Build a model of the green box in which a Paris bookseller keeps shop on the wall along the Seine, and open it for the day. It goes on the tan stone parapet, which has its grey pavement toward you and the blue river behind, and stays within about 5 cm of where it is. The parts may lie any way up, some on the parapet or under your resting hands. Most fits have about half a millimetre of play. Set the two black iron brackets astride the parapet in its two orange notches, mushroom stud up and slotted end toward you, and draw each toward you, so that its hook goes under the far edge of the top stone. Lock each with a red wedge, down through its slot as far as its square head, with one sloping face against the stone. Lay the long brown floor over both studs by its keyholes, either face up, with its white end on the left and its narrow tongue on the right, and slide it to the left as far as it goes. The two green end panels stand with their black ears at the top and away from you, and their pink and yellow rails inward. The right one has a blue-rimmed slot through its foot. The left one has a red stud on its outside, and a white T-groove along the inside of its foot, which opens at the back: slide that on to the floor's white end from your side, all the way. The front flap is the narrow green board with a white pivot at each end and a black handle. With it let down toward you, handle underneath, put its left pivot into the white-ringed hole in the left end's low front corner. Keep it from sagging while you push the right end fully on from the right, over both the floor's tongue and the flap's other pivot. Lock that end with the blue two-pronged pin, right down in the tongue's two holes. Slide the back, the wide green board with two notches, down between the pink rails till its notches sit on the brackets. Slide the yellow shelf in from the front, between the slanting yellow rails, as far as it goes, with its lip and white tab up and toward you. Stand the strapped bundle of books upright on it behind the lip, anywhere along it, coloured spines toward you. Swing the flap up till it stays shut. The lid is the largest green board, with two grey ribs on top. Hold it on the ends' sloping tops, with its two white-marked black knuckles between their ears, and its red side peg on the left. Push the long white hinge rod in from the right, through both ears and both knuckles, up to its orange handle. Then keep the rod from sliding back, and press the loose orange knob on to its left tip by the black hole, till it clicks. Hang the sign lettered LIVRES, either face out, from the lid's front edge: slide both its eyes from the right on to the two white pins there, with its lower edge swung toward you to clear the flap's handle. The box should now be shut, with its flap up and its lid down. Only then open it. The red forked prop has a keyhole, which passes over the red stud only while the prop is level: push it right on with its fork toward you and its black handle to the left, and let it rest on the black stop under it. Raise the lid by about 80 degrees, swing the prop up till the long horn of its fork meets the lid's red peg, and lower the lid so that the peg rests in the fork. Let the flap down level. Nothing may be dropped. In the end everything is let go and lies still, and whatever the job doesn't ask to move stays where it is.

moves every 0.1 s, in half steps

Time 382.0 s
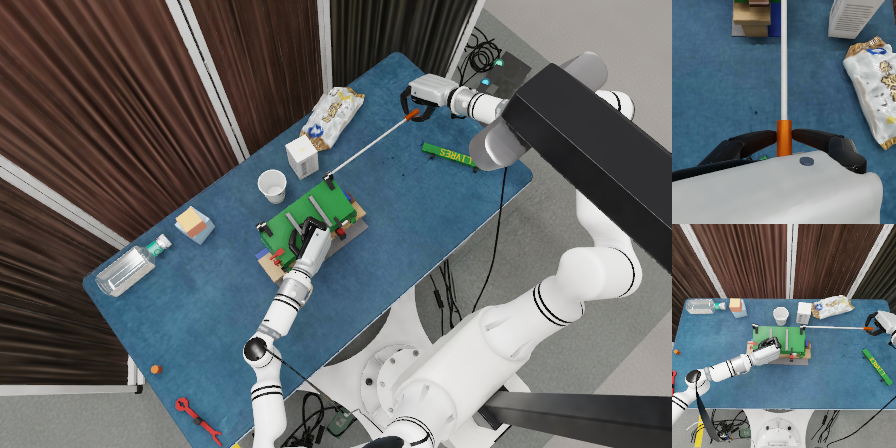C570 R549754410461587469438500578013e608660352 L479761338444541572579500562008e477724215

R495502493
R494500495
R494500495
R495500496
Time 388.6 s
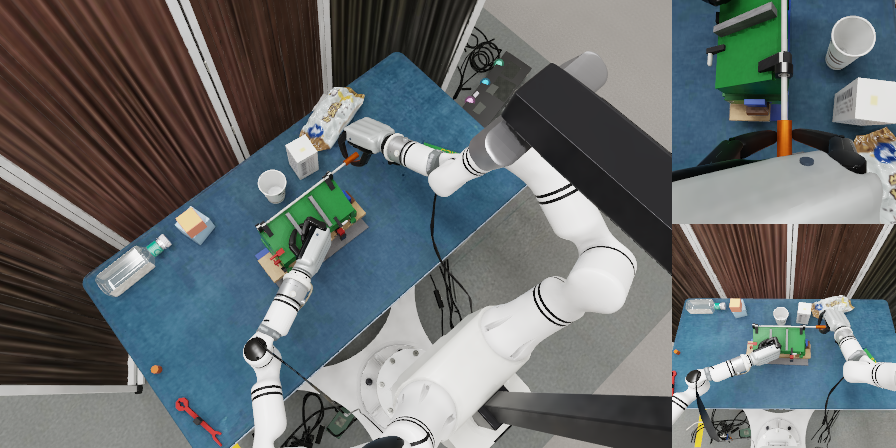C570 R510755380463587468436501577013e576656342 L479761338444541572579500562008e477724215

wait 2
R503502499
R499502497499500502493
R497502496
R495500496
R495500493
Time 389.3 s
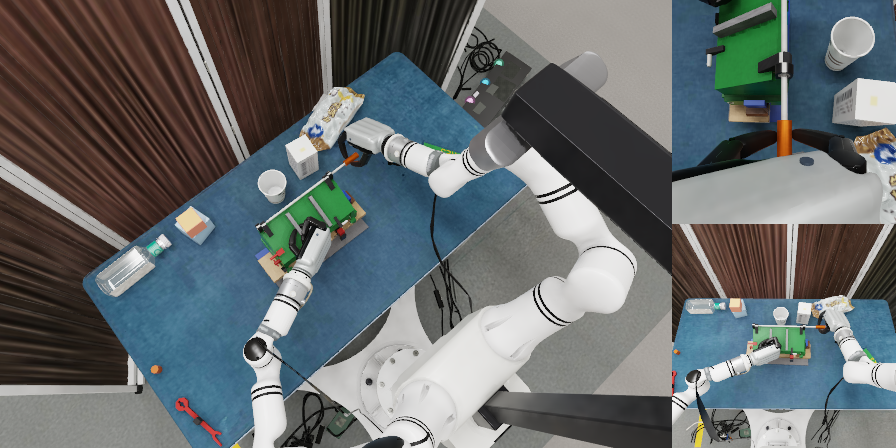C570 R510755380462586468436501577013e576656342 L479761338444541572579500562008e477724215

R493500492
R491500491
R491500491
R491500491
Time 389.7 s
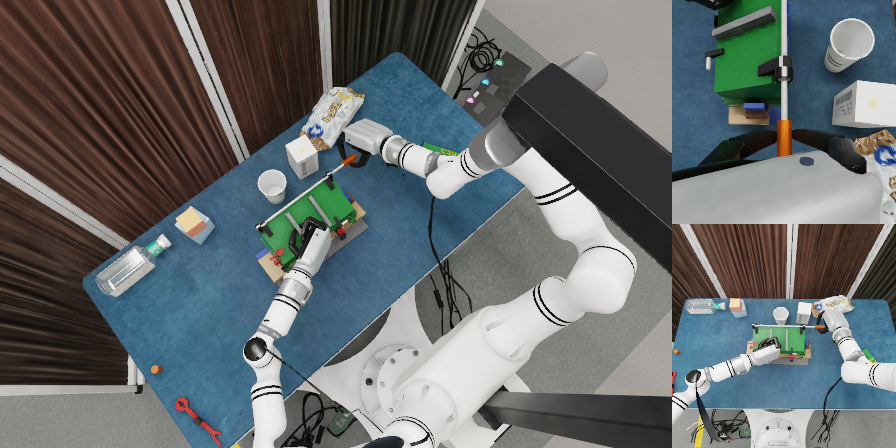C570 R509755379462587468437500577013e575656341 L479761338444541572579500562008e477724215

R500500500
R500500500
hold
hold
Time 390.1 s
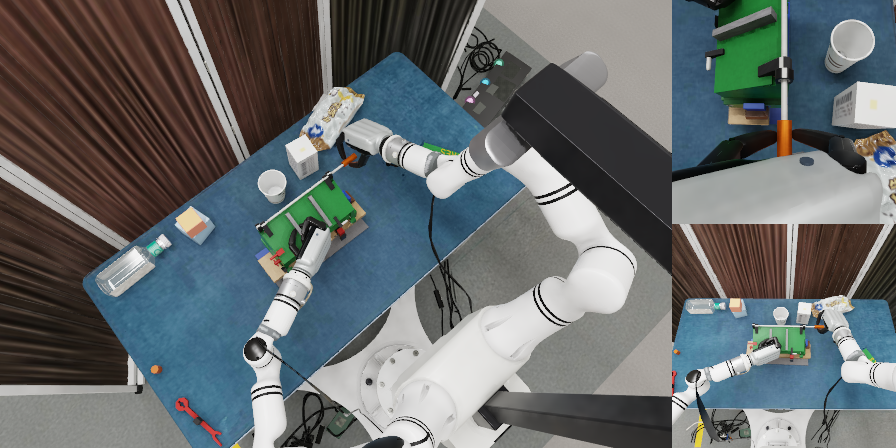C570 R509755379462587468436500577013e576657342 L479761338444541572579500562008e477724215

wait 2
R499498497501502498493
R497498496
R495498497
R493498497
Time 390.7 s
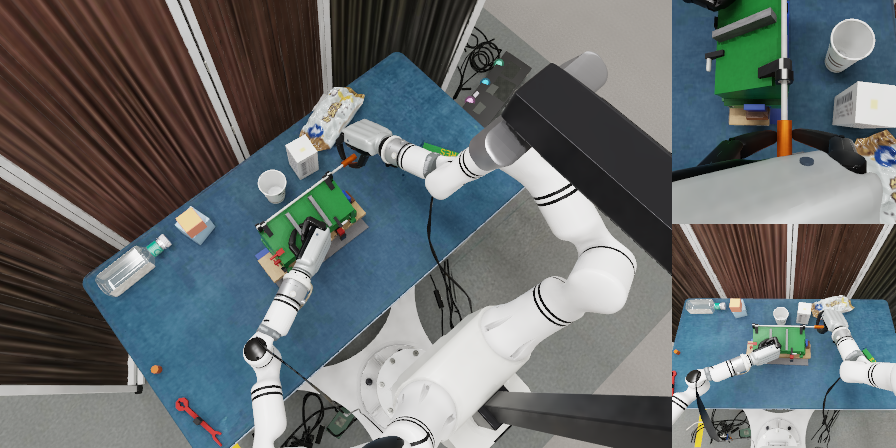C570 R509755379462587468437501577013e575656341 L478761338444541572579500562008e477724215

R492498494
R492500494
R492500494
R492498494
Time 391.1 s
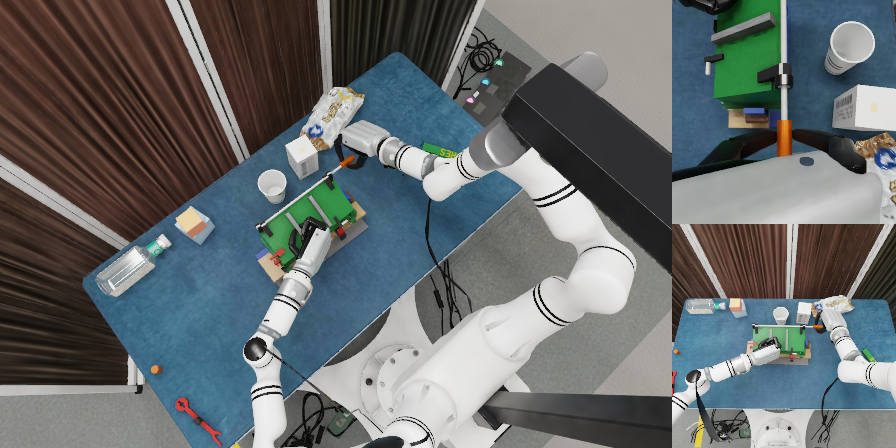C570 R508755378462587468437501577013e574656340 L479761338444541572579500562008e477724215

R492498494
R492500494
R492500494
R492498494
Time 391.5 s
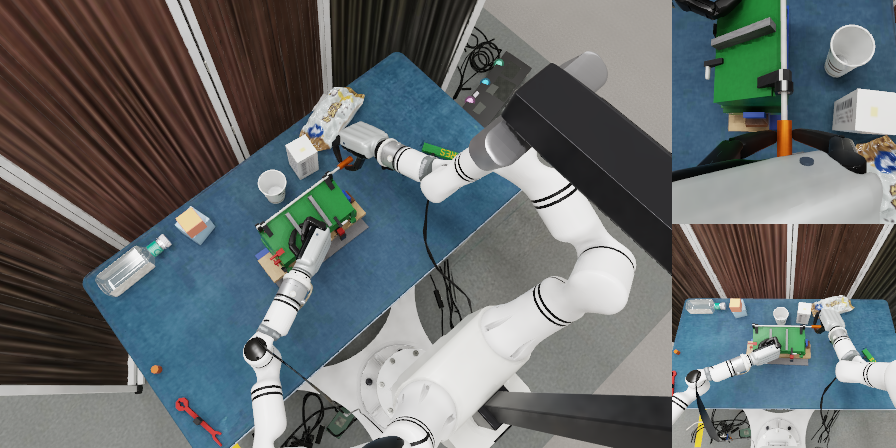C570 R507755377462587468437501577013e573656339 L479761338444541572579500562008e477724215

R492498494
R491500491
R487500489
R487498489
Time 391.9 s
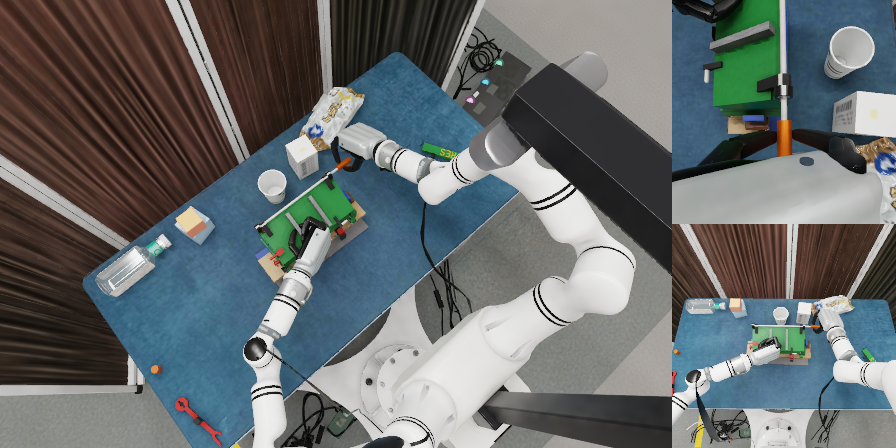C570 R505755376462587469437501578013e572656339 L478761338443541572579500562008e477724215

R500500500
R500500500
hold
hold
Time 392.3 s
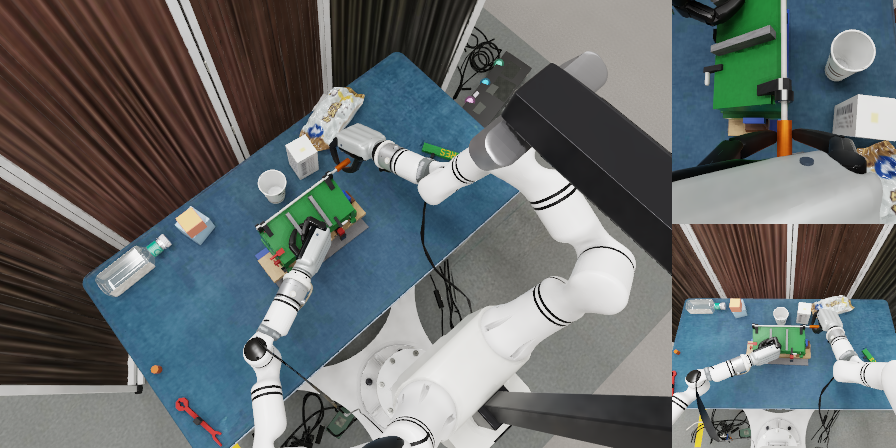C570 R505755376462587468436501577013e572656339 L479761338444541572579500562008e477724215

hold
L500502500500500500525
L500502500500500500525
R499498497 L498500499500500500514
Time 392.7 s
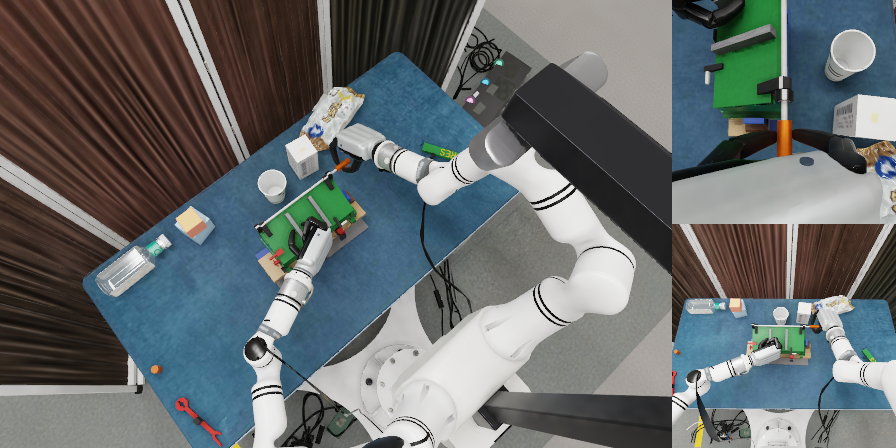C570 R505755376462587468437501577013e571656339 L479761338444540572579499561019e477724215

R497498496 L494502499
R495498496 L494502499
R492498494 L496502500
R490498493 L496502498
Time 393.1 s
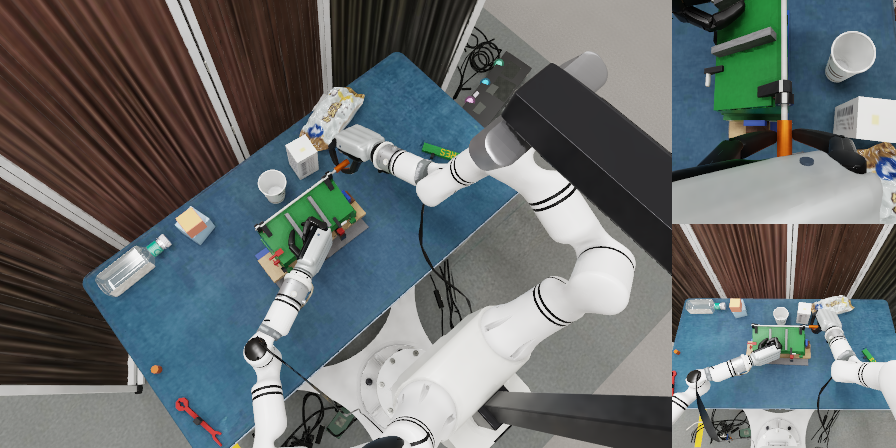C570 R504755375462587468437501578013e571656338 L479761338444540572579499561020e477724215

R490500493 L496500498
R490500493 L496500500
R491498491 L496502498
R491498491
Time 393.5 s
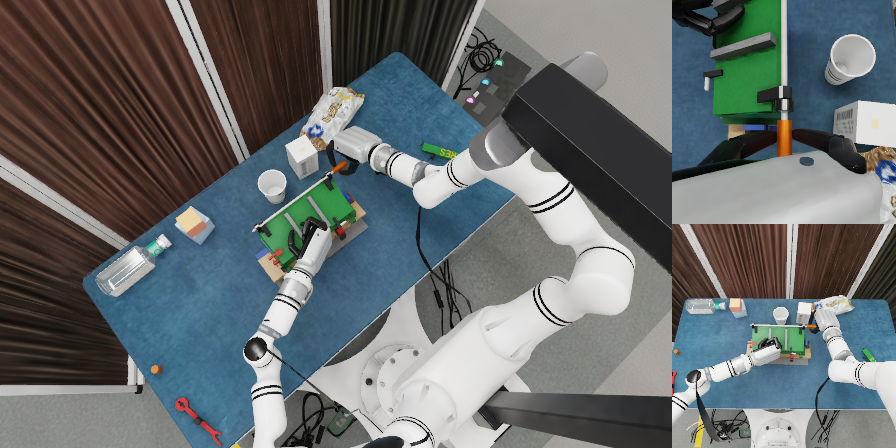C570 R503755374462587468437501578013e569656337 L479761338444540572579499561020e477724215

R491498491
R490500493
R490500493
R492498494
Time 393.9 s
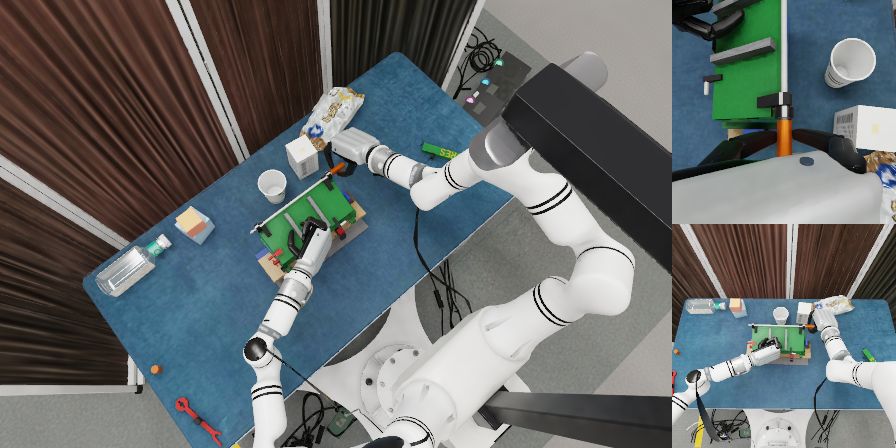C570 R502755373462587468437501578013e568656336 L479761338444540572579499562020e477724215

R493498492
R493498492 Le491492500
R492500494 Le491492500
R495500496
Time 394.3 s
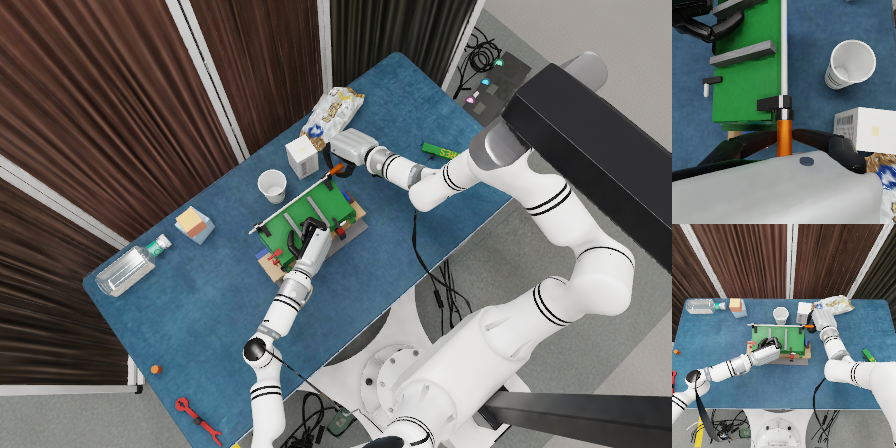C570 R501755372462587469437501578013e568656336 L479761338444540572579499562020e476723215

R495498496
R500500500 L500500500
hold
hold
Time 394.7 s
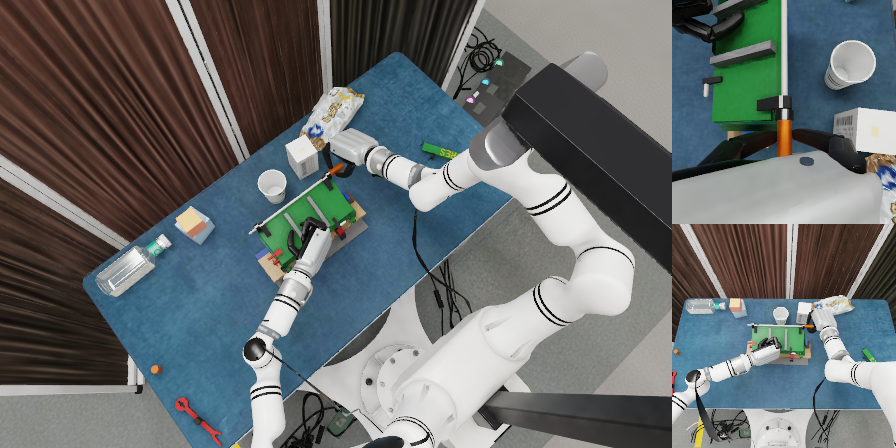C570 R501755372462587469437501578013e568656336 L479761338444541572579499562020e476723215

hold
hold
L501496498
L503494495
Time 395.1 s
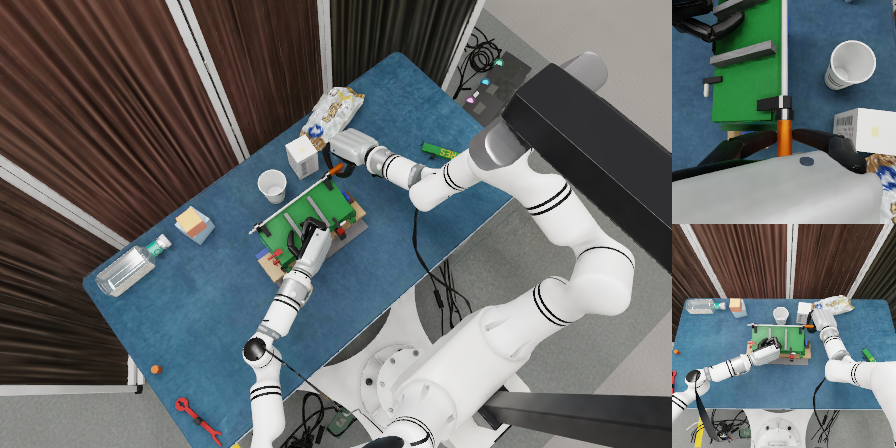C570 R501755372462587468437501577013e568656336 L479761337444541572579500562020e476723214

L510480489
L517468484
L520456476504500497500
L516456470503496495500
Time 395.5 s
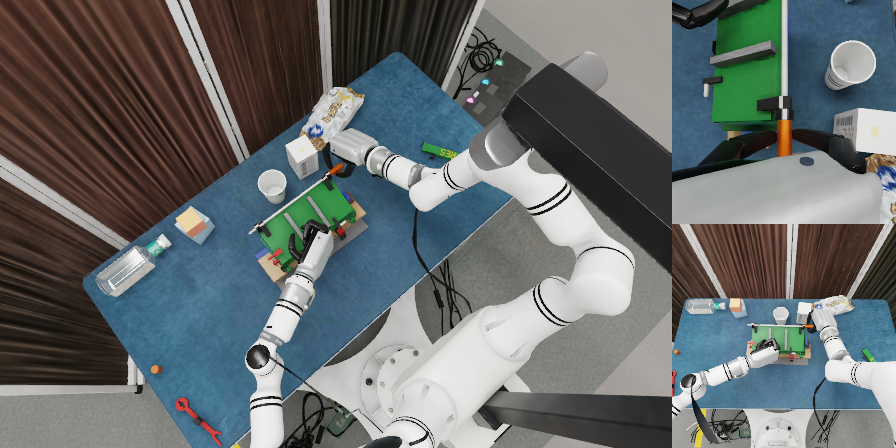C570 R501755372462587468437501577013e568656336 L480755333443542571577499563020e475721208

L499468466505490489505
L482478463508484484505
L466488459509476476505
L464490460511474472500
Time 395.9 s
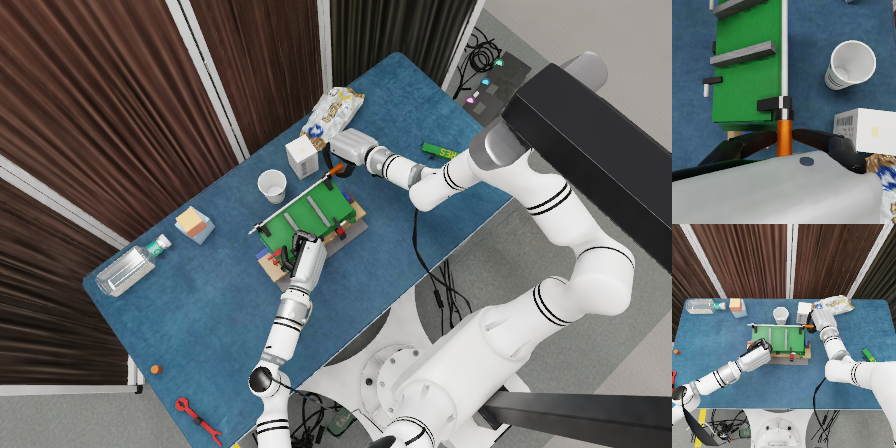C570 R501755372462587468437501577013e568656336 L476753326439545565569489572022e479723200

L459496460509474471500
L460498463511474472500
L462502464512474470505
L460506463512472470505
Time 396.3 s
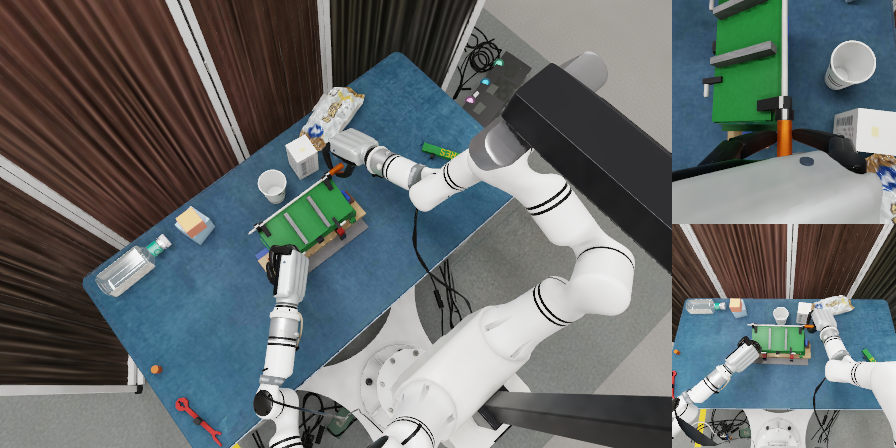C570 R501755372462587468437501577013e568656336 L465755317437555554547471583024e492728193

L456510461511472472505
L456512461511472472500e538510485
L456512463511472472505e532508489
L458518462510474469500
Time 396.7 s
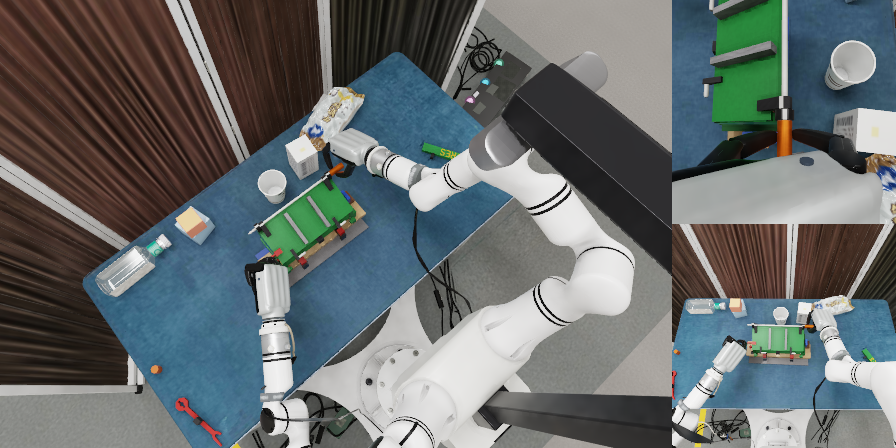C570 R501755372462587468437501577013e568656336 L455758308438564545523459589026e500731190

L456518461511474472500
L454516462511472472500
L456514463511472472505
L454516462510472474505
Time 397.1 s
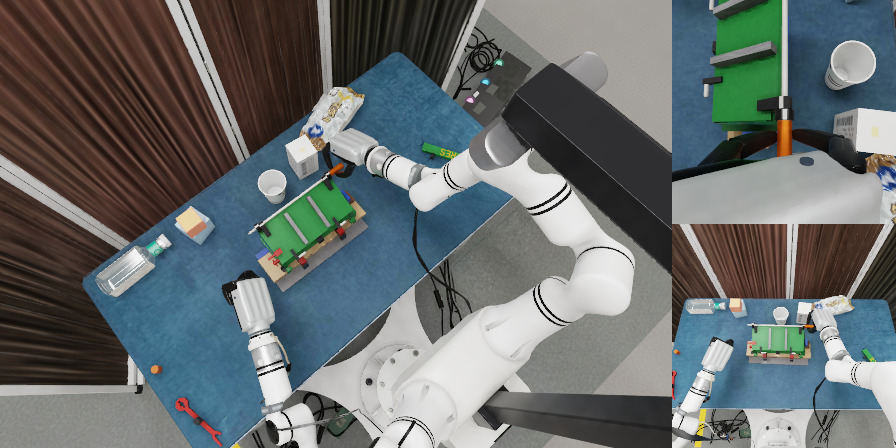C570 R501755372462587468437501577013e568656336 L445763300444573538497452588027e508733190

L450518461510470474505
L451516463511470472500e513504502
L453516464511472472500e506502501
L457520464510474469500
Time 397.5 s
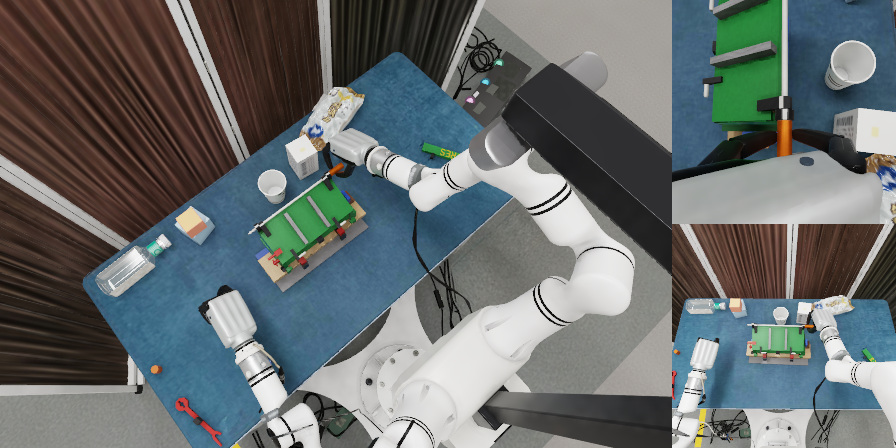C570 R501755372462587468437501577013e568656336 L436767293450580532473450582028e511735191

L452520461508472473500
L452518461510472474500
L455516465511472472500
L454518462511472472500
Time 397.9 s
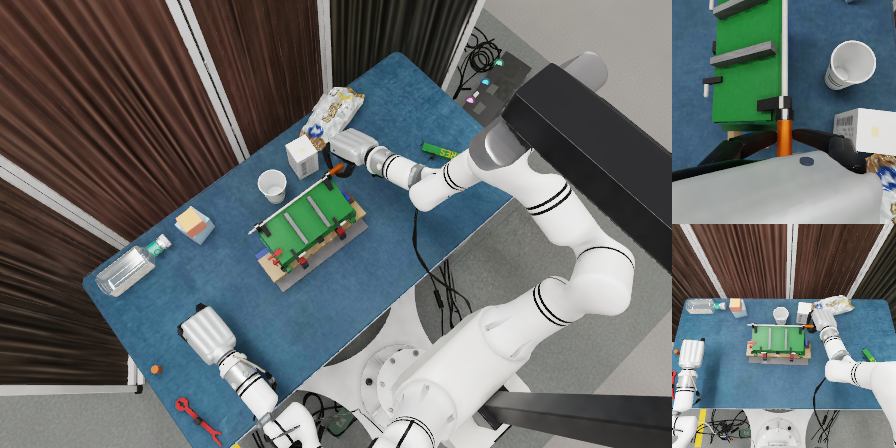C570 R501755372462587468437501577013e568656336 L425773282462588527445455570028e514737194

L454516467510472474500
L456514472513474473500
L457518473516472468500
L457518470515472469500
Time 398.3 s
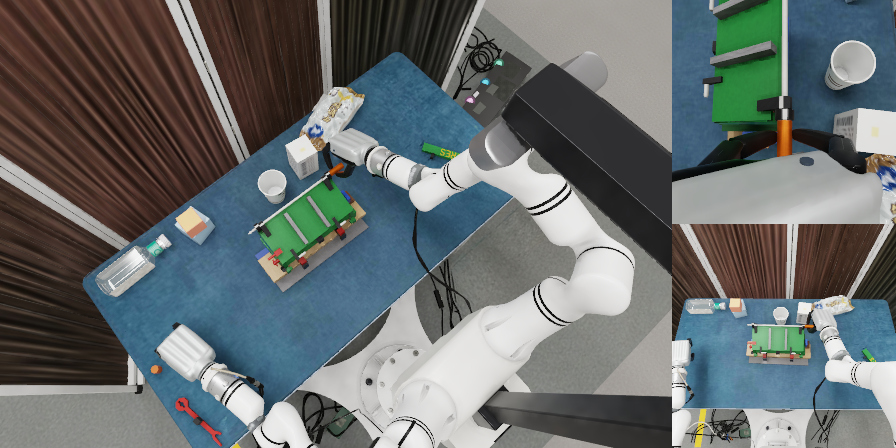C570 R501755372462587468437501577013e568656336 L415778273471592525427462557028e512737196

L456518472514468467500
L452520470515466463500
L446522465515462459500e375442456
L436540447511456450500e362432460
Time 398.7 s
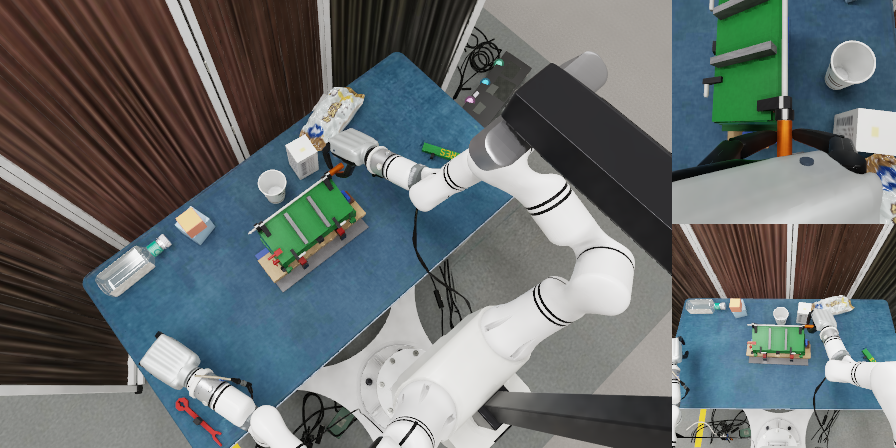C570 R501755372462587468437501577013e568656336 L409777271475592530419463545028e507736195

L433560432507454444500e364428475
L434570424504454440500e375430489
L452556439502464454500e406446497
L460542454502470463500e426456507
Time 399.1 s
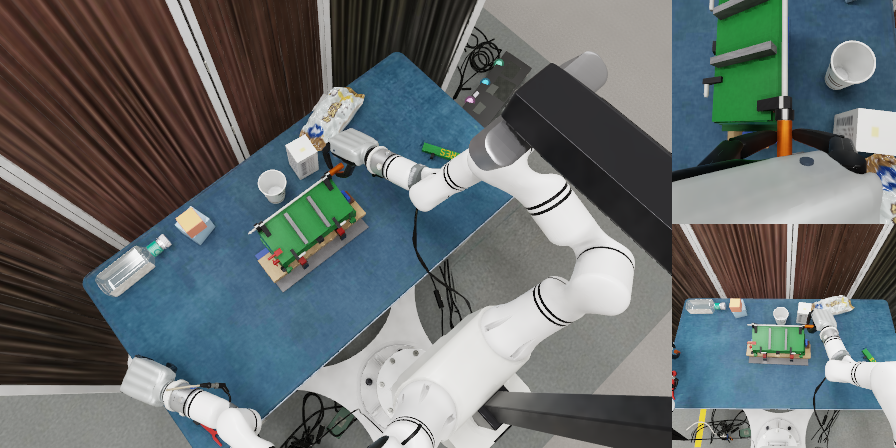C570 R501755372462587468437501577013e568656336 L398784261492594532404484523028e489727193

L470524475502482477500
L480514490503488484500
L489510495503494490500
L495512502502496492500
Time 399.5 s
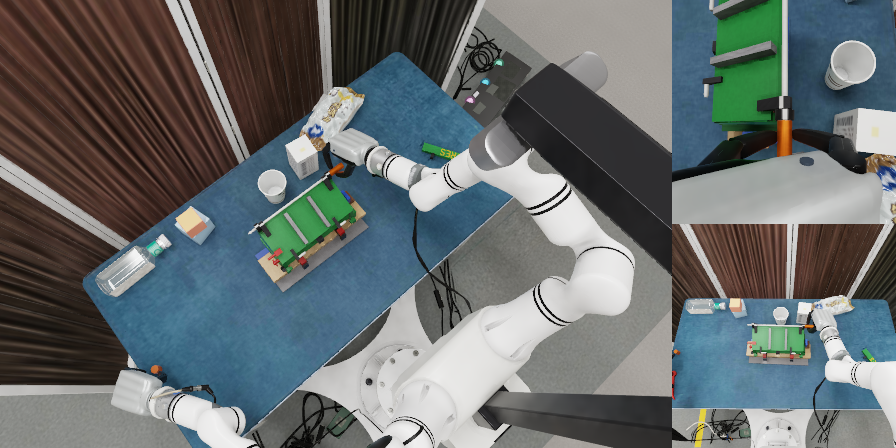C570 R501755372462587468437501577013e568656336 L393788256500594533401496511029e482723195

L497516505502498492500
L497514507501498494500
L497512505503498495500
L500508509
